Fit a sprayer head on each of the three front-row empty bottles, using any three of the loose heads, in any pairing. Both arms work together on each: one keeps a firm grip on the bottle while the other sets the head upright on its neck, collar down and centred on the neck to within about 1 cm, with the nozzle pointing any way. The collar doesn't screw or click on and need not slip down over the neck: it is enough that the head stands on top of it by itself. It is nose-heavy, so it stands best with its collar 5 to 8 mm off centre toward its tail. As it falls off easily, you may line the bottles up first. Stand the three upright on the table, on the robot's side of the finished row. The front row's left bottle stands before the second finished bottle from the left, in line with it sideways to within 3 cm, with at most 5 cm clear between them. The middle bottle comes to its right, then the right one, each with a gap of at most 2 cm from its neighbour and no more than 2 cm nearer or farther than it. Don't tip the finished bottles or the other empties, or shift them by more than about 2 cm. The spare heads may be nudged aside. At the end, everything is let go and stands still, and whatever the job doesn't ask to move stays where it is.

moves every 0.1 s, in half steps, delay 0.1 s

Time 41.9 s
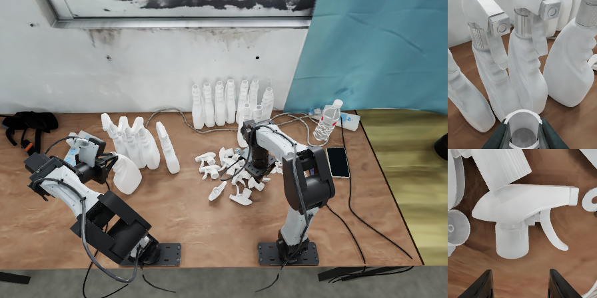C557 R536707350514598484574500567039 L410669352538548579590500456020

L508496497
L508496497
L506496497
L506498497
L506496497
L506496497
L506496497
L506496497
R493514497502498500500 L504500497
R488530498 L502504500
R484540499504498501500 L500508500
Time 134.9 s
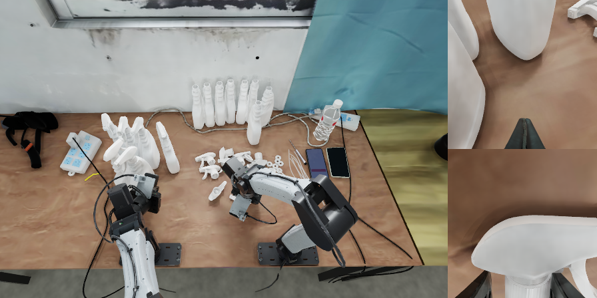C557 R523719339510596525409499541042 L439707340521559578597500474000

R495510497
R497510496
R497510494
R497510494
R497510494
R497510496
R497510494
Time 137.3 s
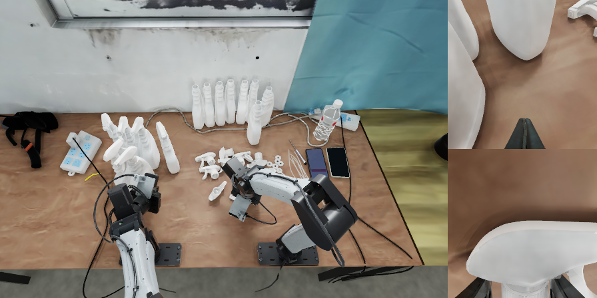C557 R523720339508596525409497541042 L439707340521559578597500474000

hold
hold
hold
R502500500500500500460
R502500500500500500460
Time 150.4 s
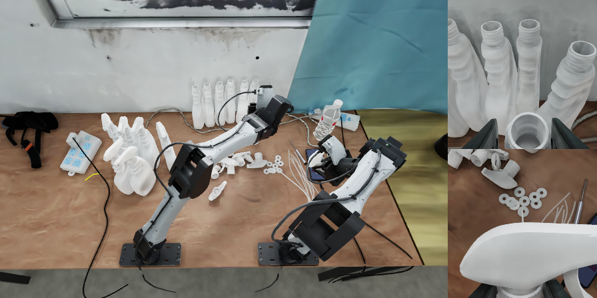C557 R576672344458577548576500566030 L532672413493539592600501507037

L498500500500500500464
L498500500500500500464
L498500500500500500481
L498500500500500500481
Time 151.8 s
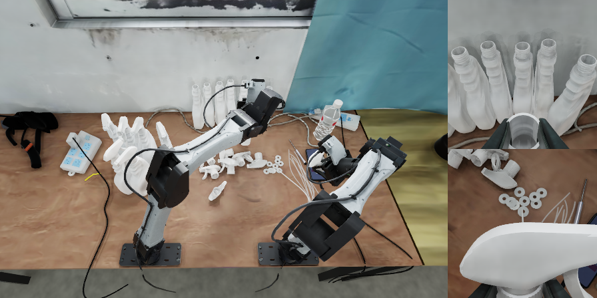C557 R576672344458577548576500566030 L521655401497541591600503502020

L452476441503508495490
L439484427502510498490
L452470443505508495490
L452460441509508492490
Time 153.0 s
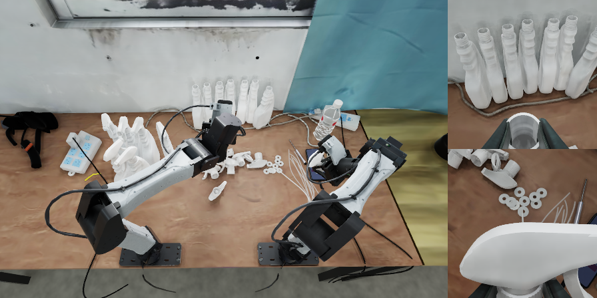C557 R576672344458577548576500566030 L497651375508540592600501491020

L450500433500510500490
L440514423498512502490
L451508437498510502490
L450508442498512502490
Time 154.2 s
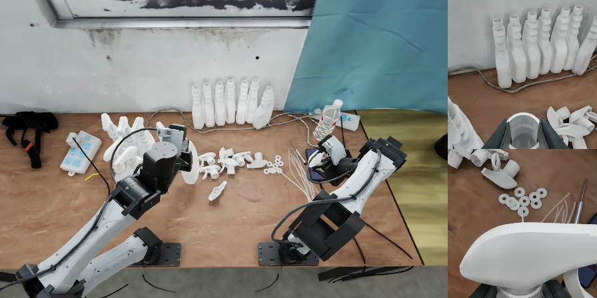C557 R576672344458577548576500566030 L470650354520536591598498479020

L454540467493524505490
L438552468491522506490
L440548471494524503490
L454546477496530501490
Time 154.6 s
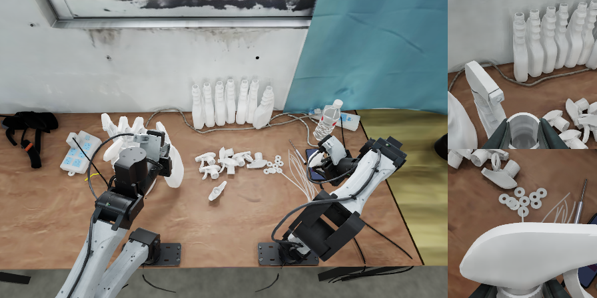C557 R576672344458577548576500566030 L453652350519536591598500480020

L471544483496532501490
L489544484498534498490
L504540487500534498490
L507542491500530498490
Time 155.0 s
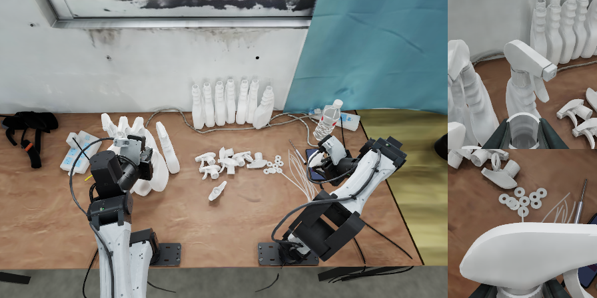C557 R576672344458577548576500566030 L441657350518538591598501480020

L505534493502524498490
L513524494502520498490
L517520493504516497490
L517520495504512499490
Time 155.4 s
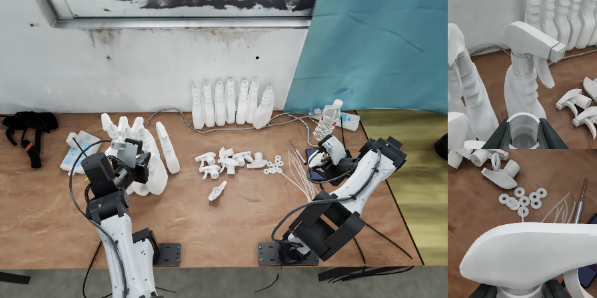C557 R576672344458577548576500566030 L439662350526540588596499472020

L513524494504508499490
L509524494504506499490
L510520496506506499490
L508518497506506499490
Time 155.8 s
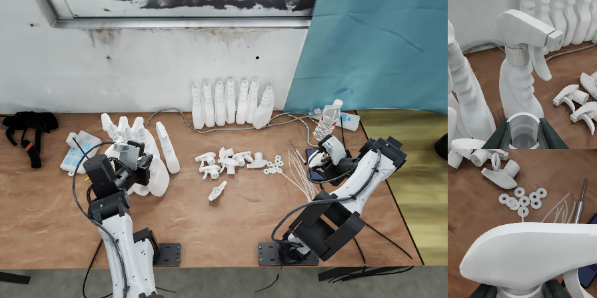C557 R576672344458577548576500566030 L440666350528540587595499470020

L510514496506506499490
L509506494506506499490
L511504494506506499490
L511502494506506499490
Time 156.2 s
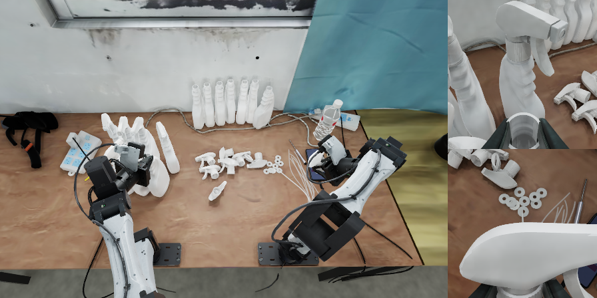C557 R576672344458577548576500566030 L439668350528540587595499470020

L511502494504506499490
L511504494504504499490
L511504494504504499490
L509504494504504499490
L509504494
L509506494
L509506494
L509506494
L511504494
L511506494
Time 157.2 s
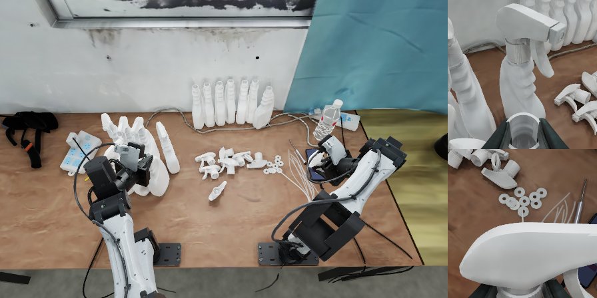C557 R576672344458577548576500566030 L439667350528539587595499469020

L509504494
L508502497
L510502496
L510502496
L510502496
L510502496
L508502497
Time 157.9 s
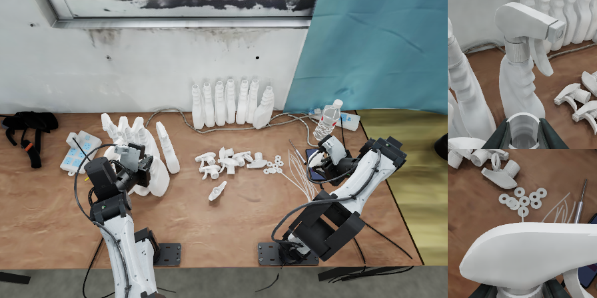C557 R576672344458577548576500566030 L440668350528539588595500469020

L508502497
L506500497
L504500497
hold
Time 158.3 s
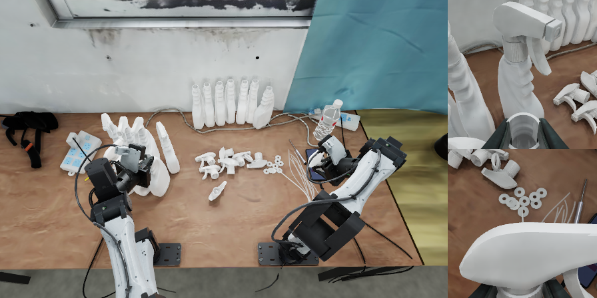C557 R576672344458577548576500566030 L440668350529539588595500469020

L504502499
L504502499
L504502499
L500506500
L494510501
L492514501
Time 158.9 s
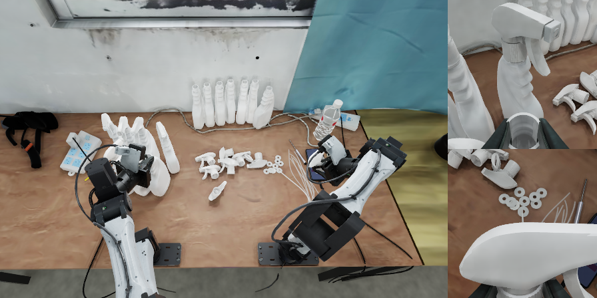C557 R576672344458577548576500566030 L440668350530538588595500468020

L490514502
L494516503
L496514503
R469494499503496506490 L498510502
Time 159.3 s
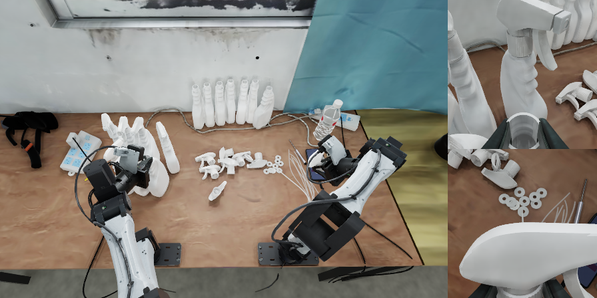C557 R576672344458577548576500566030 L439670350529538588595499469020

R441488498506494509490 L500506500
R414484496508490513490 L500502500
R428490496506494513490
R431492499505496515490
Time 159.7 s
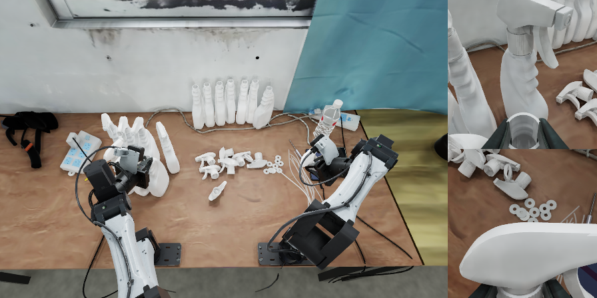C557 R567669344455575549572498569030 L438670350530538588595500468020

R427494502505496517490
R413490500507494519490
R436490503507498515490
R438490504507498515490 L502502500500502500514
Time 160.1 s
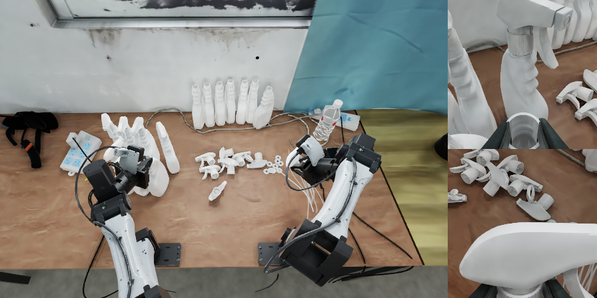C557 R555667343448570548568501573030 L438670350530538588595500468020

R432492507507498515490 L502502500500500500505
R416492506507494517490
R440490508506498513490
R443488512507500515490 L500502498498500498514
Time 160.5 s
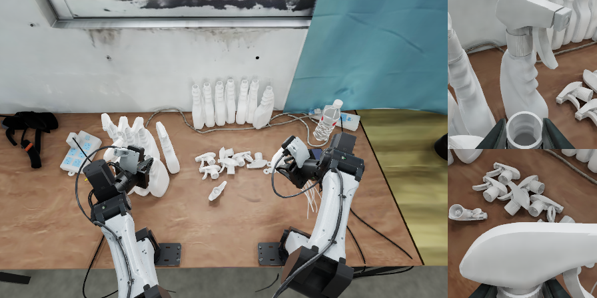C557 R542665341441566547564501577030 L438670350530537588595500467025

R438492516507502515490 L500502498498500498514
R419492512507496515490 L502502498498500498508
R444490515508502511490
R451490524508506509490 L495508485496500499505
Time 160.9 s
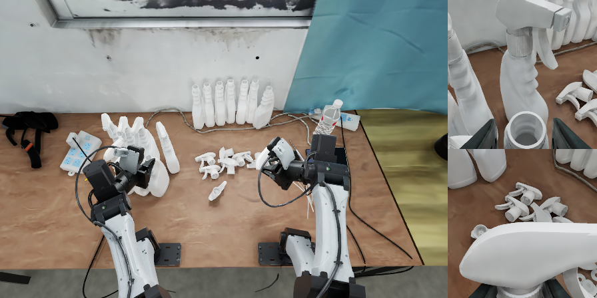C557 R530664339433560545558504581030 L438670350530537588595500467038

R446494527508508509490 L491514471496500501505
R427494524510504511490 L489520457
R450490527512508508490 L500518464494502499500
R453486534513512508490 L508532460489504498505
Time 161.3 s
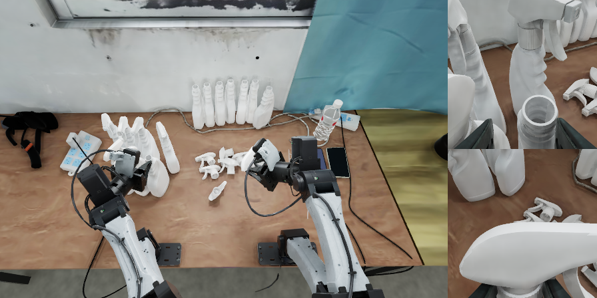C557 R518663338428556541553506584030 L435671347526537589596502471043

R443484538514512510490 L509542456485504496505
R424486531516506510490 L502550451481502497500
R447486533516510510490 L508542460483504497500
R446482539516512511490 L514552463481506497500
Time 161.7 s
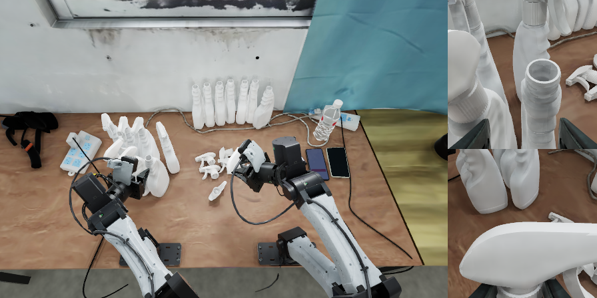C557 R507663337424552539550507587030 L432675342524541588596503473047

R438480541518512511490 L514564463477504498500
R418480532518506513490 L510576462471500499500
R439482535516510511490 L511562468475500498500
R441478538517512515490 L508564472476498500505
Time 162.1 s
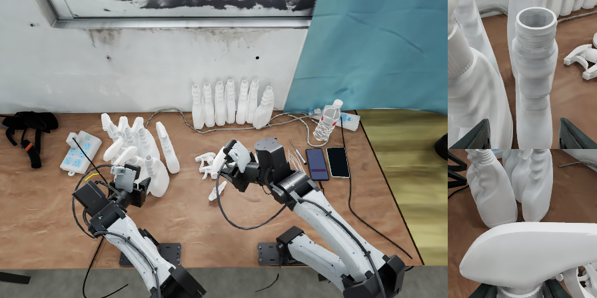C557 R496662337422549538547506588030 L433682338524548584596502471047

R433470536519510517490 L504568475478496500505
R414470529521506519490 L502578475478494500500
R434474529519508515490 L503558479482496501500
R434468531519510519490 L500552488488496502500
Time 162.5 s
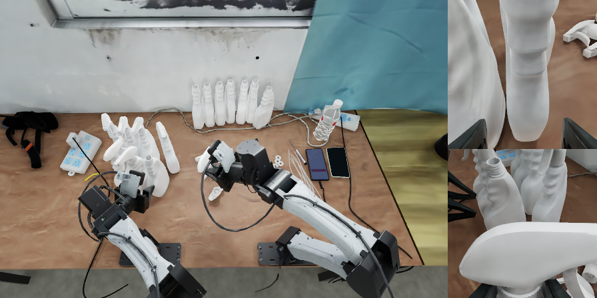C557 R485663337419546537544505590030 L434692335524555580596499472052

R428464530520508521490 L499552494492498503500
R411462525520504523490 L499562496494498503500
R431460526520506521490 L498544498494498503500
R434460527520508523490 L496542501
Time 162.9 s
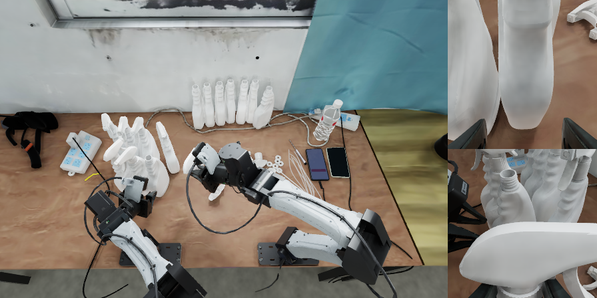C557 R475664337417543536542505591030 L434700334523558578596499473052

R436456527522508525490 L496544503
R431464524520506525490 L498552502
R443464524518508523490 L498542502
R462468525516510522490 L494520503
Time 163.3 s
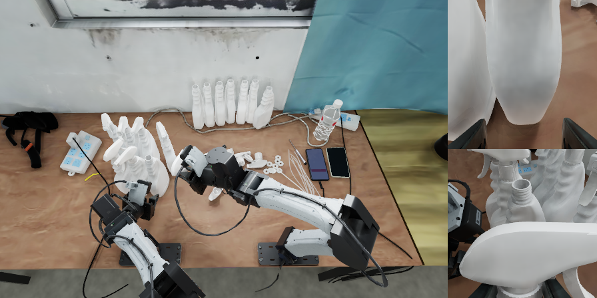C557 R465667337415540535539503592030 L434708335523558578596500472052

R473472523515510520490 L494508503
R479482522513510518490 L496504501
R485494519511510514490 L499506496495496497500
R489502516508508513490 L501508496493496495500
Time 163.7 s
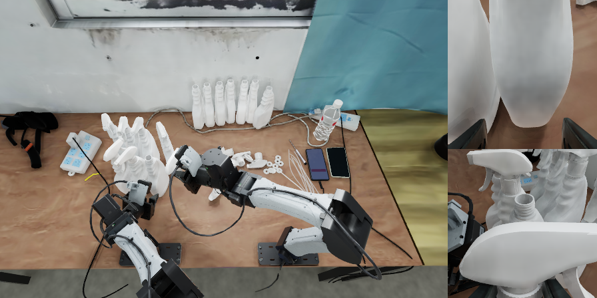C557 R461667338414535537540502592030 L433709336521557579596503472052

R490502516508508511490 L503510493493496495500
R490500514508508511490 L503510493493496495500
R490500514508508511490 L503510493493496495500
R490498512508508511490 L503508493493496495500
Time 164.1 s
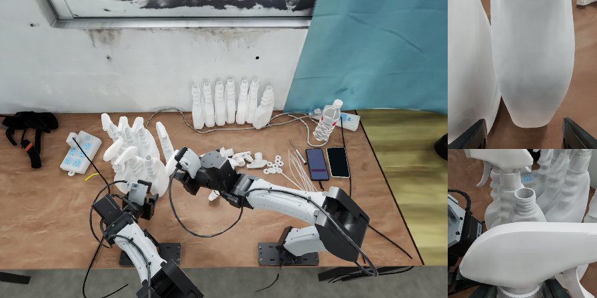C557 R460669338413534537540502592030 L433709336521557579596503472052

R492494513508508511490 L503508493493498495500
R494488513508508511490 L503508493493498495500
R496486515508508509490 L503508493493498495500
R496486515508510509490 L503508495495498495500
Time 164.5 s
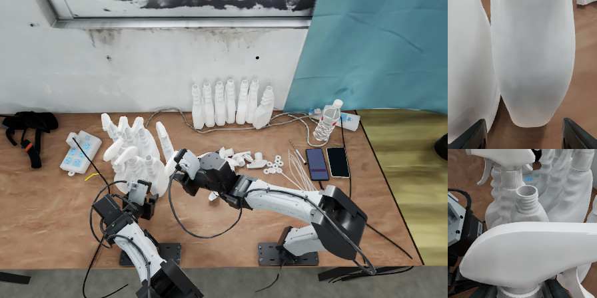C557 R460670338413533537539502592030 L433709336521558579596502473052

R496488515508510509490 L503506495495498497500
R496488513508508509490 L503506495495498497500
R496488513508508509490 L505508495495498497500
R498488512508508509490 L503508495495498497500
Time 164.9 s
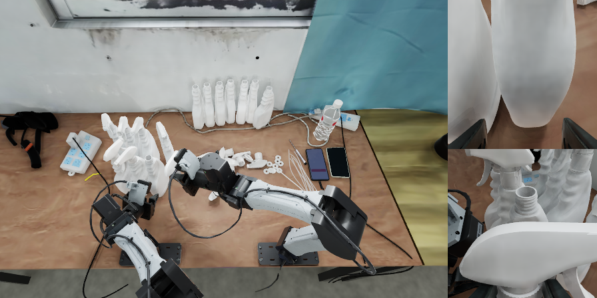C557 R460670338413533537540501592030 L433709336521558579596502473052

R498490512508508509490 L503508493495498495500
R498490512508508509490 L503506493493498495500
R498488512508508509490 L505506495493498495500
R496488513508508509490 L505506495495498495500
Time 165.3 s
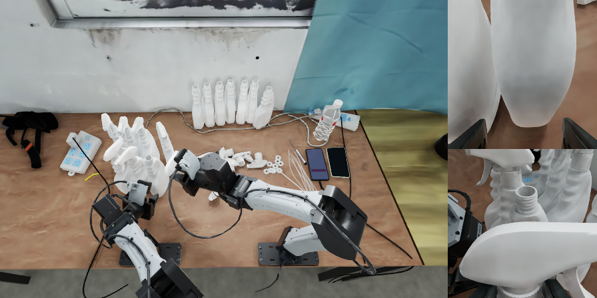C557 R460670338413533537540501592030 L433709336521558579596502473052

R496488513508508509490 L503506495495498497500
R496488513507508507490 L503506493495498497500
R496488513505508507490 L503506495495498497500
R496488513505508507490 L503506495495498497500
R496488513505508507490 L503506495495498497500
R498488512507508507490 L503506493495498497500
R498488512507508507490 L503506493493498497500
R498488512505506507490 L505506493493498495500
R496490511505506507490 L505506495493498495500
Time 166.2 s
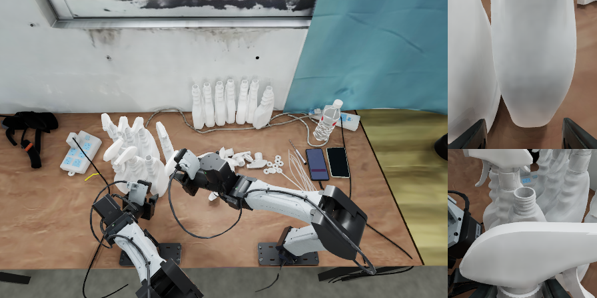C557 R460670339414533538541501591030 L433709336521558579596502473052

R496490511505506507490 L503506493493498495500
R498490511505506507490 L503506493495498495500
R498488511505506507490 L503506493495498497500
R497488509505506507490 L505506495495498495500
R497488509505506507490 L509506503495498495500
R497488509505504507490 L512508512495498495500
R497488509505504507490 L510508511493498497500
R497488509505504507490 L502508512493494497500
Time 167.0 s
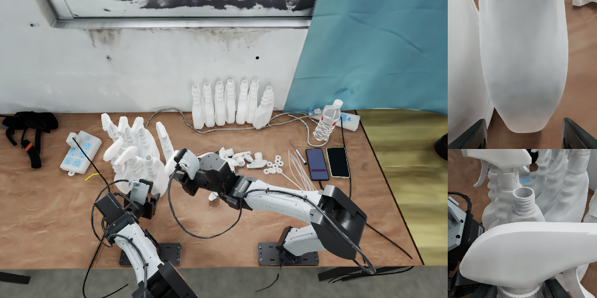C557 R460670339414533539541501591030 L434709336523557579596502471052

R497488509505504507490 L496508513493490497500
R497488509505504507490 L498510514493490497500
R497488509505504507490 L498510511495492497500
R497492509505504505490 L496508511495490497500
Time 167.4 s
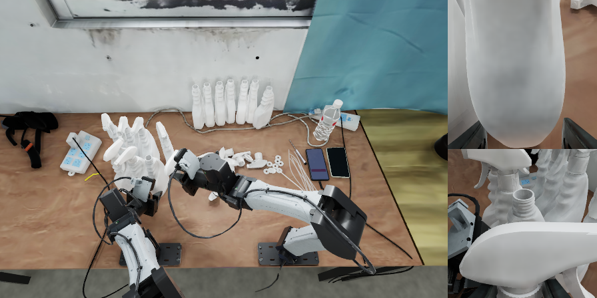C557 R460670339413532539541501591029 L436710339524558578595501470052

R499496506503504504490 L496508513495492497500
R501500504 L498508512496492499500
L495508509496492499496
L492506503496492499500
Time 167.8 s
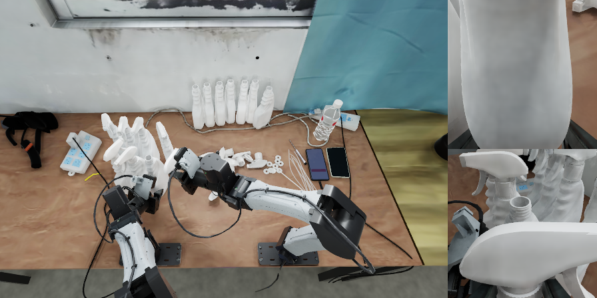C557 R459669340413529540542500591029 L437710341524558578596501470051

L492504501496492499500
L496506499494494499500
L495506497494494499500
L495506497496496499500
